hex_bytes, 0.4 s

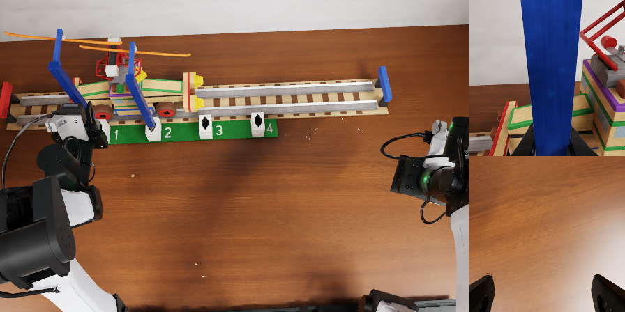R 346 708 236, 11 92 36, 96 0 -29, 68. L -333 761 424, -3 6 100, 100 1 3, 16. Camera 899, 0 93 37, 100 0 0

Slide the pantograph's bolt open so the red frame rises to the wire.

80080080080080080044B7FA802808800800800FFF
